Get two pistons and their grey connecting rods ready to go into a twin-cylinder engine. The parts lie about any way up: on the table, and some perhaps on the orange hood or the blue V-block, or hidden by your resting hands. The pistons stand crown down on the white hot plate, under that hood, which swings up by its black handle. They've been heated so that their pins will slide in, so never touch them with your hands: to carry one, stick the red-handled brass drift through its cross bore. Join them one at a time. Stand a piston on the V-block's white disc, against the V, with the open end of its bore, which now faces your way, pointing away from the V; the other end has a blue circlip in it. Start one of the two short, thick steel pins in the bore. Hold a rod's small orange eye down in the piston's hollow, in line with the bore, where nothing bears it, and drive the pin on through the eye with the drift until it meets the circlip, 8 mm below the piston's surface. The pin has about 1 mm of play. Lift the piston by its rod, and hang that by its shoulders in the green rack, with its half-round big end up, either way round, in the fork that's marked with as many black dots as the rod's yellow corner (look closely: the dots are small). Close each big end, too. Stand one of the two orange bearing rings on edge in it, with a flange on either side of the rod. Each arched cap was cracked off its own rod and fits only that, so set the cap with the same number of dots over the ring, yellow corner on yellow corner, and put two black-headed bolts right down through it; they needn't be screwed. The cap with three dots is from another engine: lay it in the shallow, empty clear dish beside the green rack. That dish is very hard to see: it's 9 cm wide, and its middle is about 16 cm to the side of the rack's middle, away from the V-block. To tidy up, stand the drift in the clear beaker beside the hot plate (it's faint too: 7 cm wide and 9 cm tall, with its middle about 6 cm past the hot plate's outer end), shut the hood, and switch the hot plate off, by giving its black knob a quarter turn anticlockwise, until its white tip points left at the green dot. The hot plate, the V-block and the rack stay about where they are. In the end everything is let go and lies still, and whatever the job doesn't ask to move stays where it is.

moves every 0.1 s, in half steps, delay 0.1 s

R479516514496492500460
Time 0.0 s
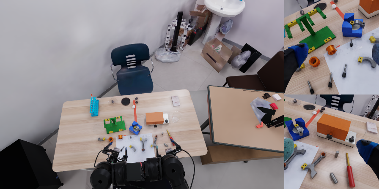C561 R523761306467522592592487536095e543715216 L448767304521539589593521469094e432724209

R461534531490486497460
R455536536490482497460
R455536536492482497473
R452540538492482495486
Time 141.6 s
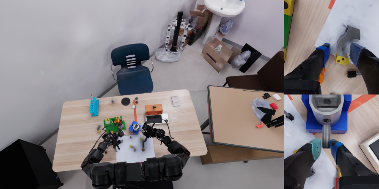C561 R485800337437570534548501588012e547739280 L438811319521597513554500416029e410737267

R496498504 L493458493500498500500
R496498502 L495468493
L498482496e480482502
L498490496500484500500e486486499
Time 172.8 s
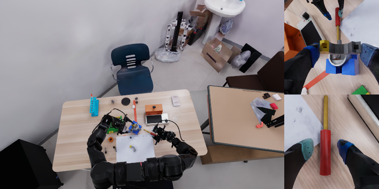C561 R507808332443575532550501587036e556734278 L470777334583554488458547422058e418725293

R492508503
R492510501 L500504500
R490512501 L502506500
R488514501 L502508500
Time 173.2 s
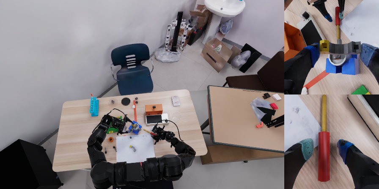C561 R506810333443575533550500586036e554735279 L469778334583554488458547423058e419725294

R490510501 L500508500
R494504499 L500504500
R494502497
R494500497
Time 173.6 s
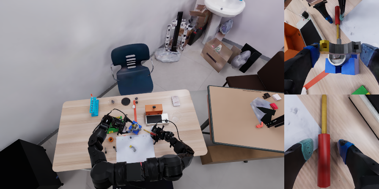C561 R505811334443575533550500586036e552736280 L469779334583554488458547423058e419725294

R494500497
R494500497
R496500498
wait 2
R498502500500498500464
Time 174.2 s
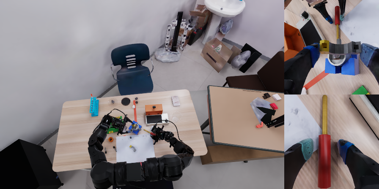C561 R505811334443575533550500587036e552736280 L470779334583554488458547423058e419725294

R500502500500500500464
R500500500500500502479
R502500500500500500483
R502500500500500500483
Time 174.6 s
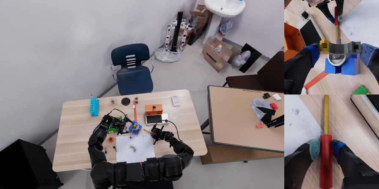C561 R505811333443575533550500587018e552736279 L470779334583554488458547423058e420725294

R500500500500500500483
R504470500 L500508500
R506444501500502498490 L500514500
R504450504 L500510498
R497466486505498508490 L500508498
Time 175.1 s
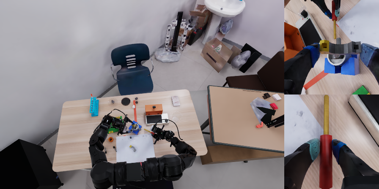C561 R505806333444576532550500587018e556734278 L470780335583555488458547423058e421726294

R501476468505496510490 L500506498
R505478466503498508490 L500506498
R500478476505498507490 L500506498
R497484486504500504490 L500504498
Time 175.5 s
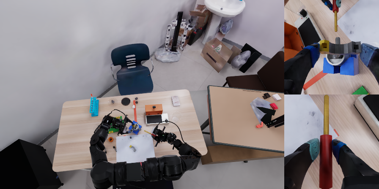C561 R506801328439573532548501588018e560731274 L470782335583555488458547422058e422726295

R492494497 L498502498
R487500507
R485502509 L500502498
R483502509502500502490
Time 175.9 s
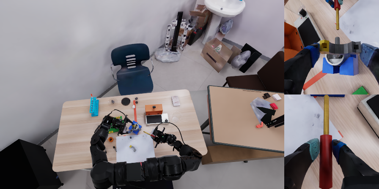C561 R504800326438571533547501588018e561730273 L470782335583555488458547422058e422726295

R489502509
R489502509 L500502500e510506499
R491502509 Le510506501
R495500506 L502498504
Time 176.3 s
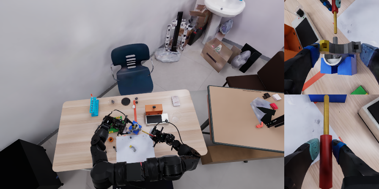C561 R501801328437570533547501588018e559732274 L469783334582556487456546423058e423727295

hold
hold
hold
hold
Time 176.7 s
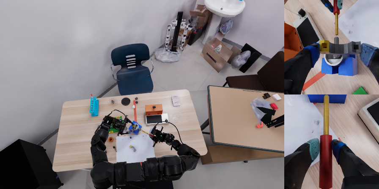C561 R501801328437570533548501588018e559732274 L469783334583555488457547422058e423727295

hold
hold
R494500503
R488502505
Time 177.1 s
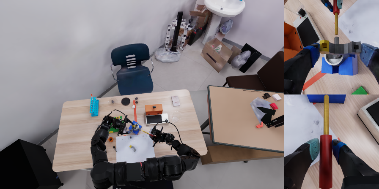C561 R501801328438571534548500588018e559732275 L469783334583555488457547422058e423727295

R488500503
R492500503
R490496505
R488496505
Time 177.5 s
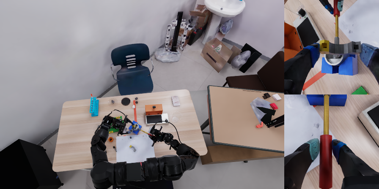C561 R500801329438571533548500588018e558733275 L469783334583555488457547422058e423727295

R488498505
R487500507
R492500505
R496498502
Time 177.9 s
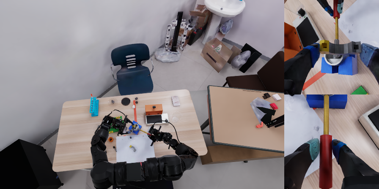C561 R498801330438571533548500588018e557734276 L469783334583555487457547422058e423727295

R496498502
hold
R496498502
R496496500
R496498500
hold
R494500503
R490498505500502502490
R485498507
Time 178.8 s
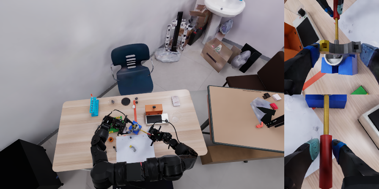C561 R497801330439572533548500588018e556734276 L469783334583555487457547422058e423727295

R485498507
R490498505
R492500505
R491500507
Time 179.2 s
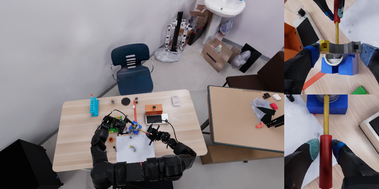C561 R495801331438571534548500588018e554735277 L469783334583555487457547422058e423727295

R493500505
R491500507
R489500507
R492500505
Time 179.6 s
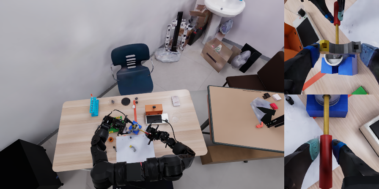C561 R493801332438571534548501588018e553736278 L469783334583555487457547422058e423727295

hold
hold
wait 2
R517498493
R533496485502502500490
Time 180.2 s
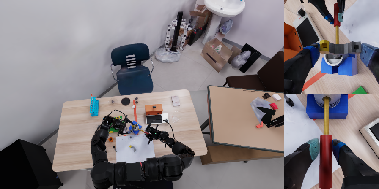C561 R492801333438571534548501588018e553736278 L469783334583555487457547422058e423727295

R549500470500508498490
R552508456497512494490
R530512452493520493490 L500488500
R510518455491528493490 L500476498
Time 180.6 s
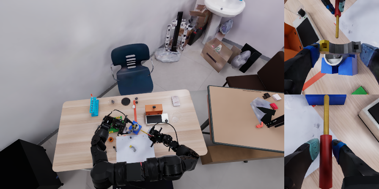C561 R500801327442572538555499584018e558734273 L470782334582555487457546422058e423727294

R501530462492520495490 L502456500
R500540472496512498490 L504438502
R505538484498506498490 L498438500501490492490
R507536489 L492442497501482486490
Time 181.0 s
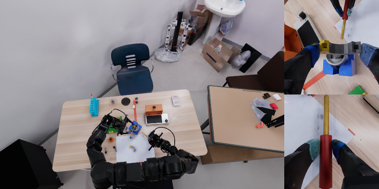C561 R500806322449574544565500576018e557735269 L470776333582556488458544421058e416726291

R505526492 L485448489502474480490
R507520493 L481454486500468478490
R507510495 L477454486500468480490
R504504496 L477456484500468480490
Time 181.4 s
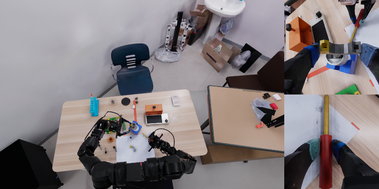C561 R500811322450575544566500575018e555737269 L466768332588547505480547414058e406726280

R504502496 L479452486500468478490
R504502496 L477452486500468478490e459474442
R504502496 L477454486500466480490e459464446
R504502496 L477458486500468482490
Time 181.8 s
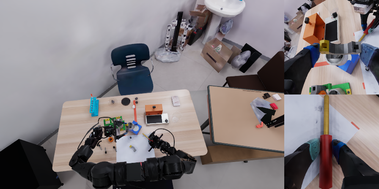C561 R500811322450575544566500575018e555737269 L461760330589535528509547412058e398724267

R504502496 L479468484495470484490
R502502496 L477474490493468483490
L474486496491468487490
L474498498487470491490
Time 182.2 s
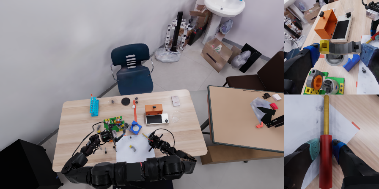C561 R500811321450575544566500575018e555737269 L456756328583528547534540415058e393719258

L474512500483472492490
L474520504480472494490
L473526506478472496490
L471526508478470496490
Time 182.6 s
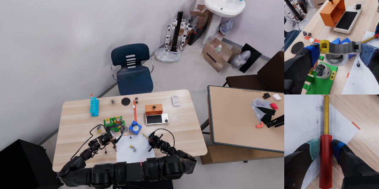C561 R500811321450575544566500575018e555737269 L450761328573534559554526420058e392717254

L473524508478470496490
L473526508478472496490
L473522510480472494490
L471522511482470496490
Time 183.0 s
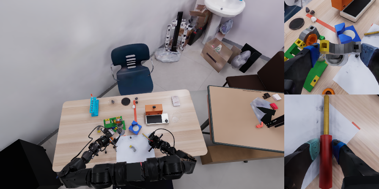C561 R500811321450575544566500575018e555737269 L444768328559545567570511430058e392717253

L473518512484468497490
L477514510486468495490
L479508512490468495490
L477506512494466497490
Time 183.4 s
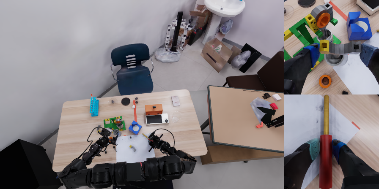C561 R500811321450575544566500575018e555737269 L437774330543554573585502448058e393717252

L477502512496464498490
L479500510496464498490
L479498512498464498490
L479498512498464498490
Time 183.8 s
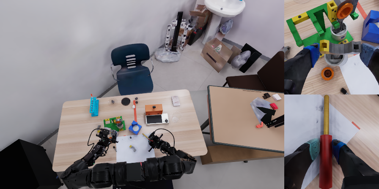C561 R500811321450575544566500575018e555737269 L431777332522558578596500473058e394720251

L477500512498464498490
L477498512500464498490
L475498516500464498490
L474498518500466500490
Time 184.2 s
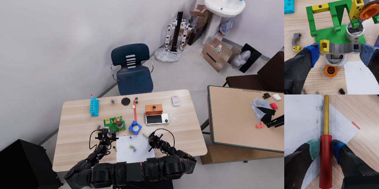C561 R500811321450575544566500575018e555737269 L426779333500561579600500500058e397725251

L476496526500472500490e528538504
L477494534502478502490e530538507
L478492540504486502490
L484490541504494500490
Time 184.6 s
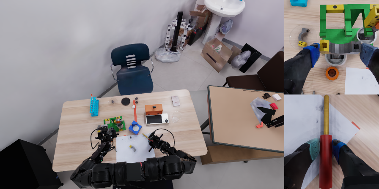C561 R500811321450575544566500575018e555737269 L422780336486564576598499518058e402732252

L486482543508496503490
L491486529508498503490e518516506
L494488524e518518502
L492492519
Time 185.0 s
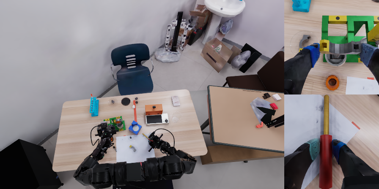C561 R500811321450575544566500575018e555737269 L421780342485563576598499520058e404734255

L490494519
L492488525
L494486528
L494488526e517514508
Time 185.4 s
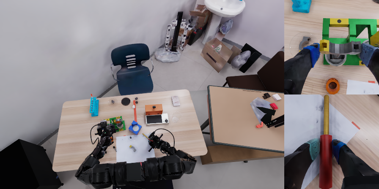C561 R500811321450575544566500575018e555737269 L420781344484563576598499521058e406736256

L494490518e518516502
L493490511
L493494505
L495492506
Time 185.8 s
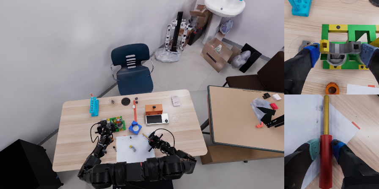C561 R500811321450575544566500575018e555737269 L419780347484563576598499521058e408738257

L495490506
L495490506
L497492506
L500494504
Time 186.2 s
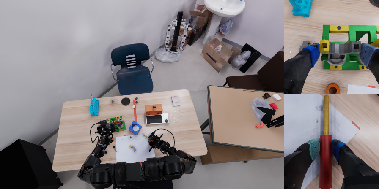C561 R500811321450575544566500575018e555737269 L419780347484563576598500521058e408738257

L500494504
L500494504
L500496502
L500496502
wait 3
R500500500500500500519
R500500500500500500519
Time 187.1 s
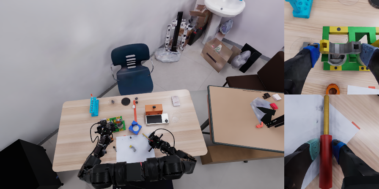C561 R500811321450575544566500575019e555737269 L419780347484562577598500521058e408738257

R500500500500500500514
hold
hold
hold
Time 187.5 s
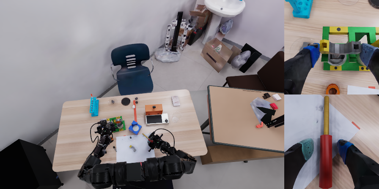C561 R500811321450575544566500575035e555736268 L419780347484562577598500521058e408738257

hold
R515476491 L502508502
R528450482 L502514502
R522458484 L502516500
R517478485511500511500 L502518496
R524490478518500522500 L502516496
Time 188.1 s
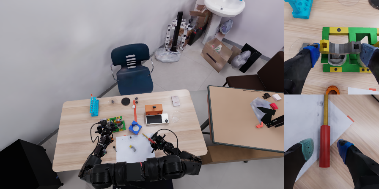C561 R504804318448573544565500576035e561732266 L419781348484561578598500521058e409739257

R535500467520500524500 L502514496e517512493
R537506469520502526500 L503514494e517514491
R531508471518502524500 L501514492494498497490
R530510477515502517500 L499514490494500497490
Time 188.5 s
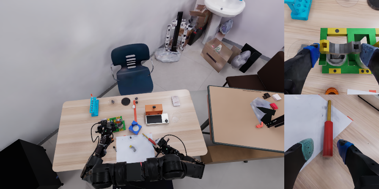C561 R509803313436554554565500576035e563730261 L420781348484560578598500520058e411740256

R520508480511500515500 L499510494
R515506487505502507500 L499510494
R511506491505502507500 L499508494e512508495
R509500491507500511500 L500504496e512510495
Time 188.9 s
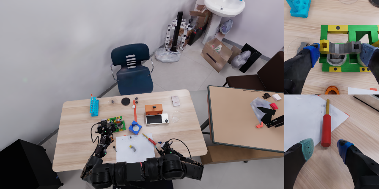C561 R513803311432543559565500576035e561731260 L419782348484561577598500520058e412740256

R513504489507500509500 L500504498
R513504489507500509500
R509504489507500509500
R509504493505502507500
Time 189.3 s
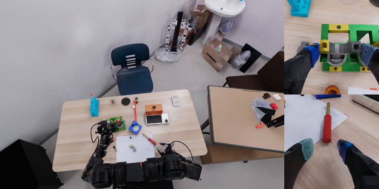C561 R516803308429535561565500576035e559733259 L419782348484561577598499520058e413741255

R502502498
hold
hold
hold
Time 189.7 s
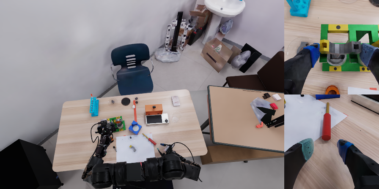C561 R517804308429533562566500575035e558734259 L419782348485562577598499520058e413741255

L500502498500500500514
L500500500500500500512
L500500500500498500510
hold
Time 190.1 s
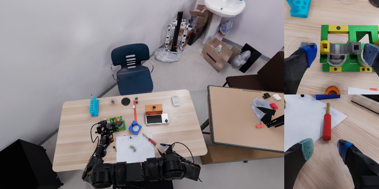C561 R516804308429533562566500575035e558735259 L419782348485561578598499520069e413741255

hold
hold
R487510509 L504482476
R476520518 L508462455
R481516514 L505470462
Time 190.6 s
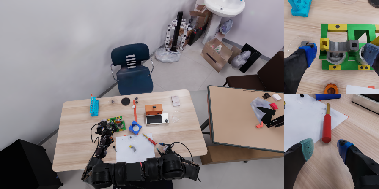C561 R514805309428532562566500575035e557736260 L420780345484561577598499521069e412741254

R487516515 L507496468490510501500
R480520516 L505514462478514500500e492492481
R478518516 L503524464472516500500e493492491
R489514511 L501532470470516499500
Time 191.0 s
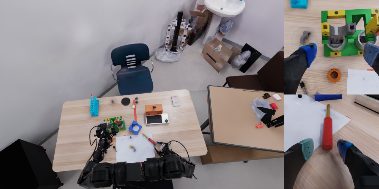C561 R510808312428531562566500575035e552740262 L421779338489569572599501514069e409738249

R497512508 L498534472468518501500
R497508506 L494534471470518501500
R498504502 L498536472470518501500
L497538470468516501500
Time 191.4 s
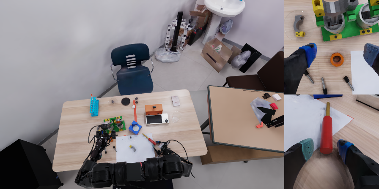C561 R508810314429532562566500575035e549741264 L422786331498583556600502500069e406736251

L498532474470516501500
L494526477474512502500
L496520482480510500500
L495512490490506501500
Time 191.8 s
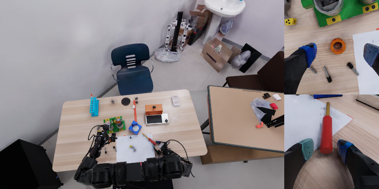C561 R509810314429532562566500575035e549741264 L422792326503592539599501489069e405735254

L497510492490504501500
L499512490488506501500
L499512490488506499500
L501512490488506499500
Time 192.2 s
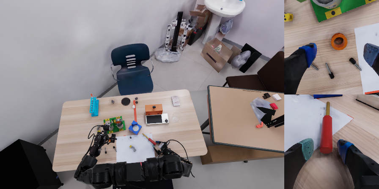C561 R509810314429532562566500575035e549741264 L422794324504595532599501485069e405735256

L501514490490506501500
L505512490490504499500
L503508492492502499500
hold
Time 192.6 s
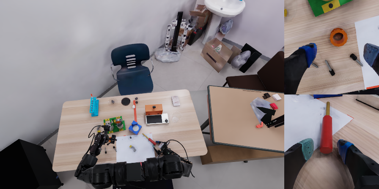C561 R509810314429532562566500575035e549741264 L422797322505597526598500482069e405735258

hold
L502502498
hold
hold
hold
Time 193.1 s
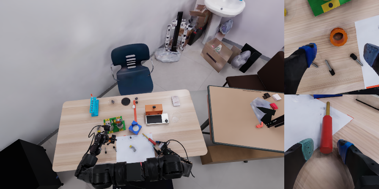C561 R509810314429532562566500575035e549741264 L422797322505597525598500481069e405735258

hold
L502518502500500500484
L501532506502502500484
L500528504502502500491
L497520506
